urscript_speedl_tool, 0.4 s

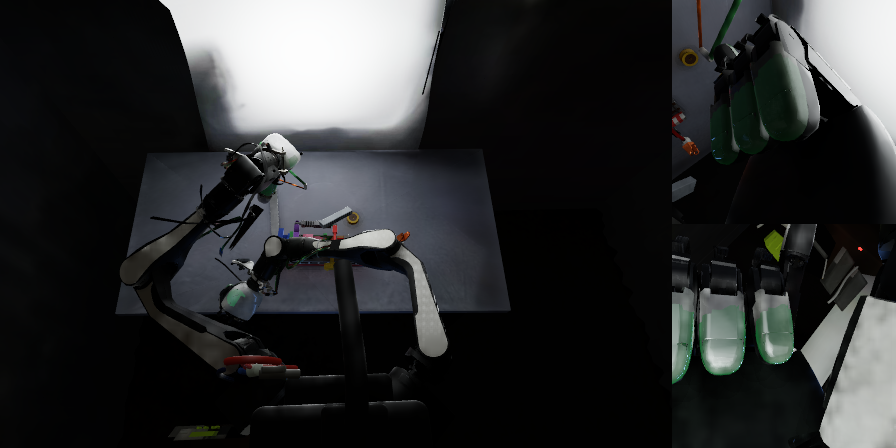R -252 1163 340, 0 100 0, 54 0 84, 45, tips 29 102 70, 34 33 78, 15 70 -3, 30 67 -19, 44 66 -31. L -142 885 574, -23 97 -3, 44 13 89, 84, tips 1 -131 86, 3 -22 91, 16 -80 19, 36 -79 13, 54 -79 7. Camera 1203, 2 89 46, 100 -2 0

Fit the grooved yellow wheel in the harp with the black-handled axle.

speedl(in_tool([0.000, 0.011, 0.015, 0.00, 0.00, -0.05]), a=5) # right
rq_move(175) # right
set_thumb([0.002, -0.013, -0.002]) # right
set_index([0.001, 0.011, -0.003]) # right
set_middle([0.000, 0.000, 0.000]) # right
set_ring([0.000, 0.000, 0.000]) # right
set_little([0.000, 0.000, 0.000]) # right
speedl(in_tool([0.000, 0.000, 0.000, 0.00, 0.00, 0.00]), a=5) # left
rq_move(22) # left
set_thumb([0.000, 0.000, 0.000]) # left
set_index([0.000, 0.000, 0.000]) # left
set_middle([0.000, 0.000, 0.000]) # left
set_ring([0.000, 0.000, 0.000]) # left
set_little([0.000, 0.000, 0.000]) # left
